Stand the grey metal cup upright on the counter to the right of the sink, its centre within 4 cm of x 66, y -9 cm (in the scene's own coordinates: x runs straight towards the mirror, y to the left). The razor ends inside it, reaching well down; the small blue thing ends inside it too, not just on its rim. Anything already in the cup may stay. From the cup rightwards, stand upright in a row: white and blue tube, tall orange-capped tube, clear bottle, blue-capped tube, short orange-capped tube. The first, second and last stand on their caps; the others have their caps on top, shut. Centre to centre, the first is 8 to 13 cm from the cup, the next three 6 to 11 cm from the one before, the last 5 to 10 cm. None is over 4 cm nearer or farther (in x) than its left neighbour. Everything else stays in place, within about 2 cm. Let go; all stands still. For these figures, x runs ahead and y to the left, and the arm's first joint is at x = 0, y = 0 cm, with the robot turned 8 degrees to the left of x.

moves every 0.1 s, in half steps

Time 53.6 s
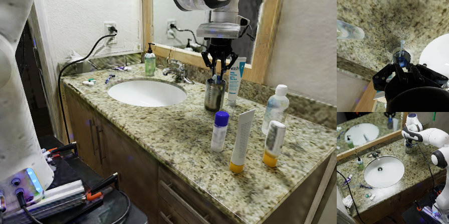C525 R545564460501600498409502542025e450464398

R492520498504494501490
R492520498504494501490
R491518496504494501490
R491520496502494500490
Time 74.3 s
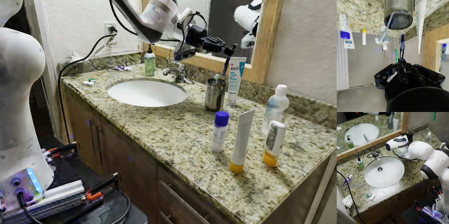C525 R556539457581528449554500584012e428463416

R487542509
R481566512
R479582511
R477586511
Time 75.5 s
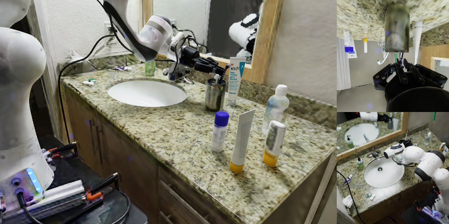C525 R551558460582524448554500584026e428471424

R491526502502498507516
R493520502505500505507
R493516502505500505500
R493514502505500505500
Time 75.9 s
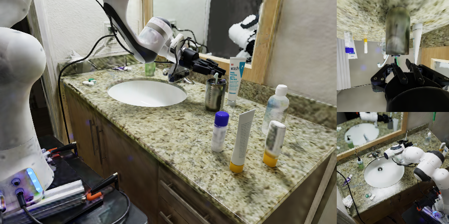C525 R551560460582524448554501584037e429471425

R493514502505500505500
R493514502505500505500
R493514502505500505500
R493514502505500505500
R493514502505500505500
R471498515505500505500
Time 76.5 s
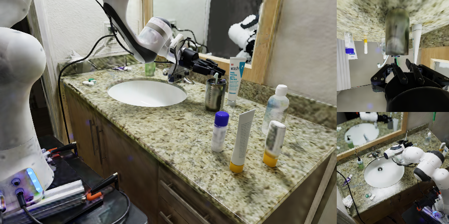C525 R550560461582525448553500584037e428471425

R452480527503500505500
R447464532504496509500
R447450530503496511500
R469444517503490528500
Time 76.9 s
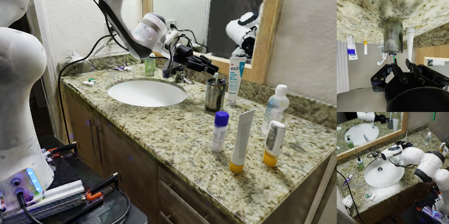C525 R545558468582529451551499586037e426469423

R489444503504484540500
R510448494508476551500
R521452489512472559500
R526458486513470561505
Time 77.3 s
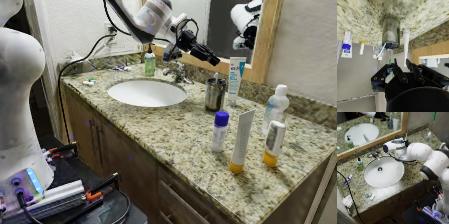C525 R548551470578549461542505590038e428462415

R526462488513470561505
R526466494512468559505
R527470501512466559500
R533470506512466557500
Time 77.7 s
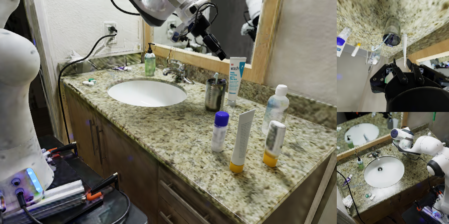C525 R552547468565571473530509595043e432458406

R539472508513466555500
R545474509511466552500
R547478510511466552500
R547486510508468550500
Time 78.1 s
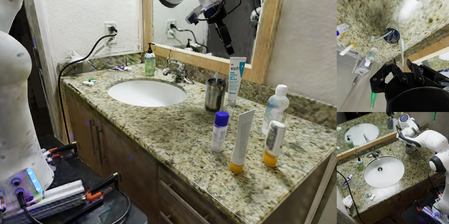C525 R558541468543590490511505599043e439459402

R547494512507470545500
R542500515507474539500
R537504516506476534500
R531504516503480530500
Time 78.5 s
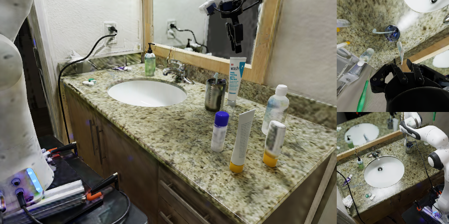C525 R563540468526597499499502600043e448465403

R527504515502484523500
R519502513500488516500
R512502511499492510500
R506502510500494506500
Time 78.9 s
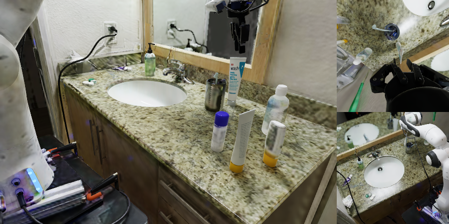C525 R566541469520598500495501600043e454471404

R500500506500494506500
R498498501499496506500
R499498498499496504500
hold
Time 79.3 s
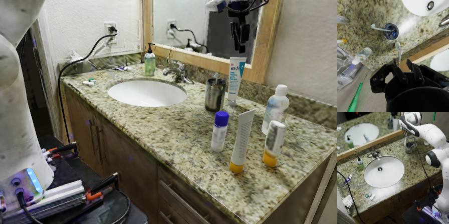C525 R566541471519598501494501600043e455472405

hold
hold
R496526499499504504500
R491554502499512504500
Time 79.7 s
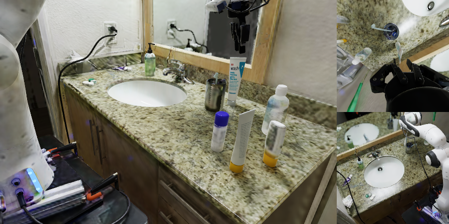C525 R566542470519598500495501600043e455472405

R493572502499512504500
R497582503501510502500
R501570504502508500500
R499556504502506499500
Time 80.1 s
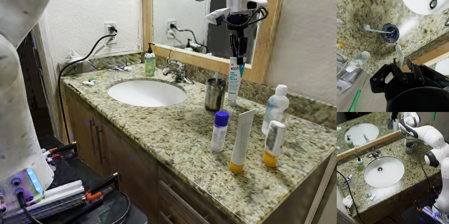C525 R566553471516599499498501600043e457475406

R500538502
R498528500
R498516500502504499460
R498510500502504499460
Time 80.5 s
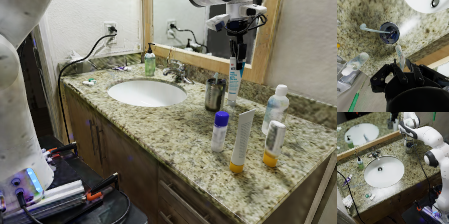C525 R566557471516599499498501600035e457476407

R498504500502504499460
R498504500502504499470
R498504500500504498480
R498504500500504498490
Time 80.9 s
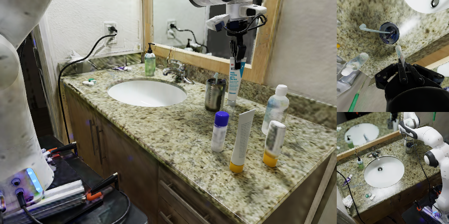C525 R566557471516599499498501600008e457476407

R498504500500504498492
R498504500500504498492
R498504500500504498492
hold
hold
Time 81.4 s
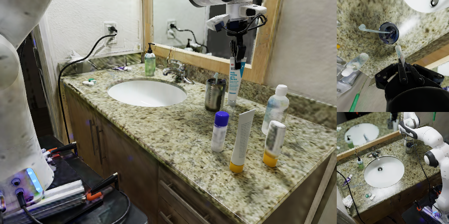C525 R566557471516599499499501600008e457476407

R498504500
R497504497
R495470495500498498492
R495438495500496500492
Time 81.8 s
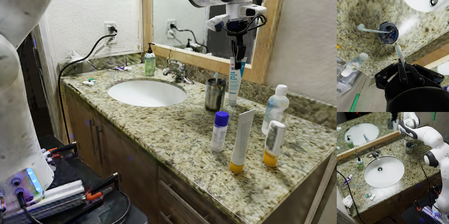C525 R566556471517599500500500600008e457475407

R492394483500490500492
R488354472498486500492
R482336448498482501492
R479334427498480501492
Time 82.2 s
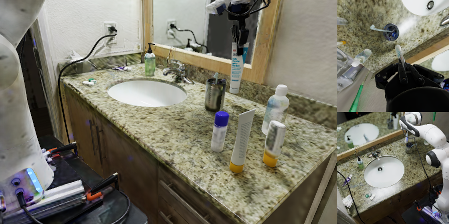C525 R566543470518598501496500600008e455472405

R476364405497480503492
R474394392497480503492
R468450389497482503492
R461494391497482505492
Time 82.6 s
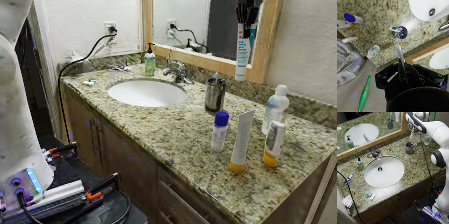C525 R565526457519598502489500599008e450463397

R460546407499480504492
R464578423500480502492
R469602443501480502492
R473610458501480502492
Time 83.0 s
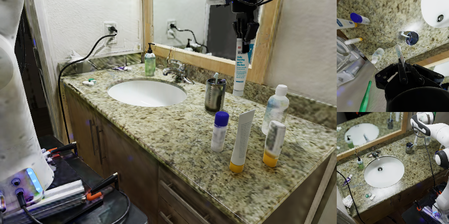C525 R562536445517599502483501598008e445458392

R480596474502482500492
R485580484502484499492
R490554491502486499492
R495534495502490499492
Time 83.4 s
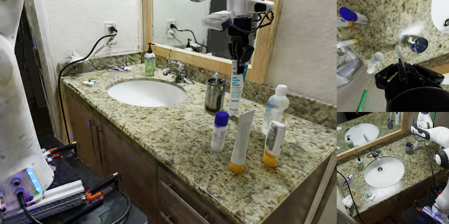C525 R559554442516599502477502597008e445458391

R500516498502492499492
R504508501502494499492
R506504501502494499492
R507504504502494499492
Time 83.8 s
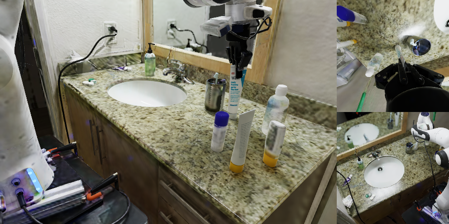C525 R559557441517599503476501597008e445458391

R505502503502494500492
R506502501502494500492
R506502501502494500492
R506502501502494500492
R504502501502494500492
R504502501502494500492
R504502501502494500492
R504502501502494500492
R504502501502494500492
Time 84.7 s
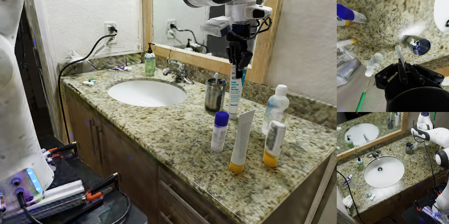C525 R559557442517598503475501597008e445458391

R504502501
hold
hold
hold
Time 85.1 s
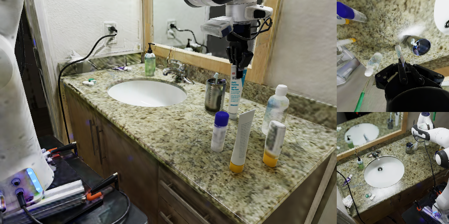C525 R559557441517598504474500597008e445458391

hold
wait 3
R502502500500500500527
R502502500500500500527
R502502500500500500526
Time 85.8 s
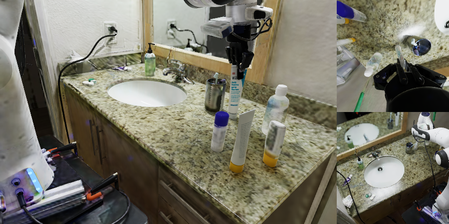C525 R559557441517599504474500596023e446458391

R502498500500500500517
R502492500500500500507
R501490502
R501490502
R501490502
R502490500
R502490500
R502490500
R502490500
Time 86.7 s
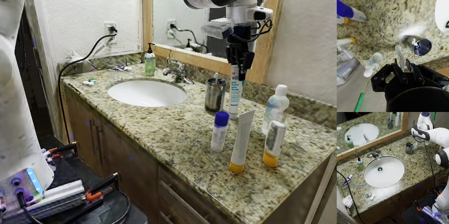C525 R560558442517598504474500596035e446458391

R498464500
R492438498
R486410490497498503500
R479394484497498505500
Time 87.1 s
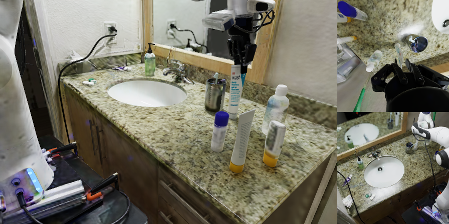C525 R560550442517598505473500596035e444457390

R476394463497494505500
R475402444496492507500
R470428416494492509504
R466450397494490509500
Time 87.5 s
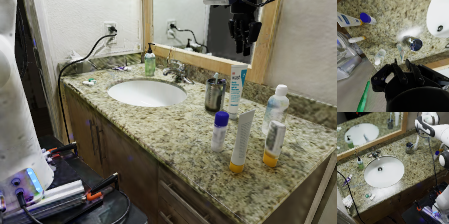C525 R558535435515599505469500595037e440454386

R463480375493490511506
R455504361493488511500
R449528351495488511500
R443540349495486511500
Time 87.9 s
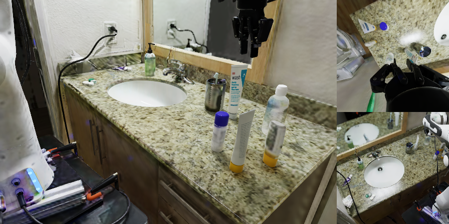C525 R556534415511599503464502593042e436451380

R442548353497486512500
R443552360497486512500
R448554365498486510500
R452556370498488508500
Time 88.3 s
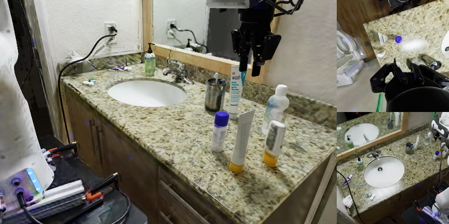C525 R550542393504600501457501590042e433449375

R456550382499488506500
R460544391499488504500
R464534406498490501500
R467526417498492501500
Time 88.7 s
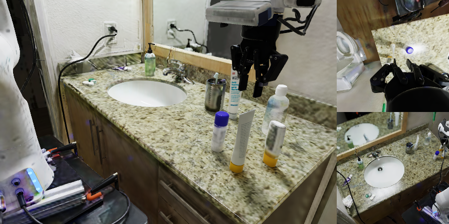C525 R546548377501600501452500588042e432448372

R472516433498492501500
R475510442498494501500
R481506462
R485504478
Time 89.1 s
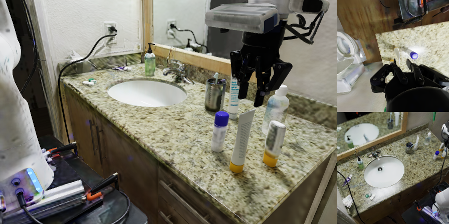C525 R544550370499600501450499587042e431448370

R486502488
R487502493
R487502493
R487502493
R487502493
R489500493
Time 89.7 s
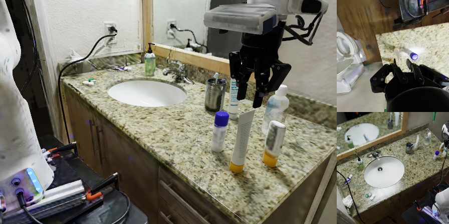C525 R543550369499600501450499586042e430448370

R493500494
R497500497
R499500498
hold
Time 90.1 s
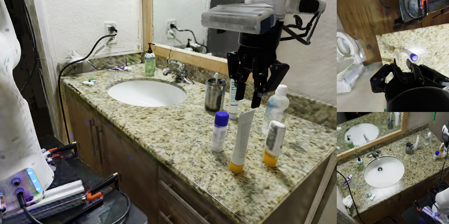C525 R542550369499600501449499586042e429447370

hold
hold
R505526497498492500500
R507550498498484500500
R507570498498486500500
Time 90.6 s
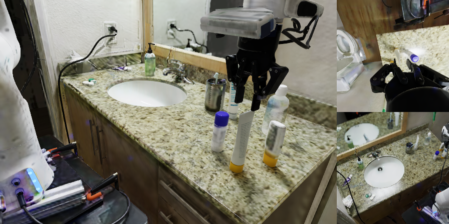C525 R542553368500600500446500584042e430447370

R509580498498490500500
R509572498
R511558499
R510542501
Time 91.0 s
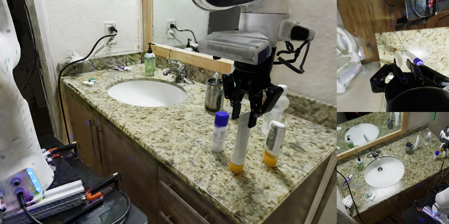C525 R542562368501600499443501582042e433448371

R510532501
R510522502502502500460
R510516502501502502460
R510510502501502502461
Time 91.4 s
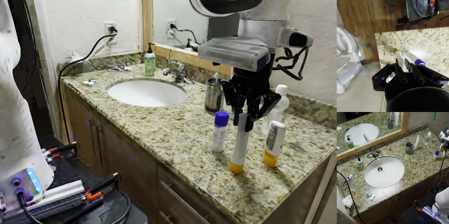C525 R542564368501600498443502582023e434449371

R509508504502502500471
R509508504502502500481
R509508504502502500490
R510508502502502500490
R510508502502502500490
R510508502
R509508504
R509508504
R509508504
R512482509
R515456516
